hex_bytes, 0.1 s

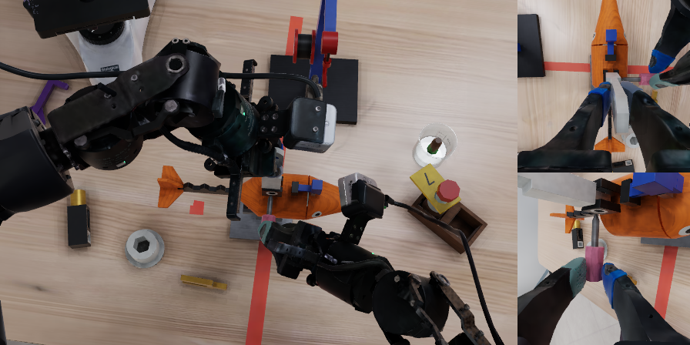R 15 763 181, -65 58 49, 66 75 -2, 15. L 17 696 239, 41 91 -4, -9 -1 -100, 6. Camera 910, 0 95 32, 100 0 0

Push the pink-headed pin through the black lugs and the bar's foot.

80C806809800800800FFF800800800800800800FFF
